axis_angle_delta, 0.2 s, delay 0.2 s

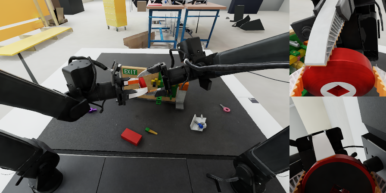R 245 9 228, -7 96 -29, -27 -30 -92, 60. L 240 18 230, 31 -95 -2, -95 -31 9, 60. Camera -123 -2 487, 76 2 -65, 2 -100 0

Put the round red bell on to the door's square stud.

right position: 0.0 0.0 0.0; gripper: 8.7
left position: -0.2 0.0 -0.1; rotation: -0.08 -0.14 -0.99 0.5; gripper: 4.4
